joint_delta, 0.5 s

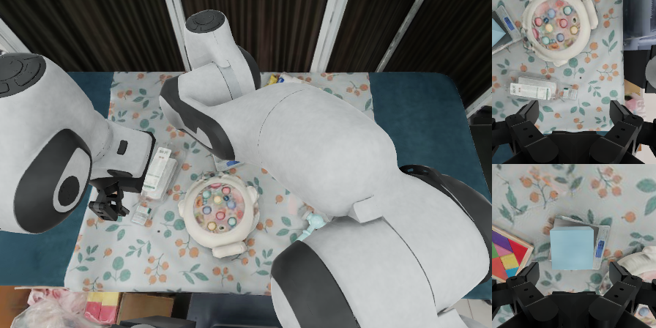R joints 30 34 3 -91 -2 125 40, 583 129 150, 0 0 -100, -78 -63 0, 85. L joints 1 -42 -1 -154 0 112 46, 325 253 301, 0 1 -100, -100 0 0, 85. Camera 159 -7 857, 40 7 -91, 13 -99 -2

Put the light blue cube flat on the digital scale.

done
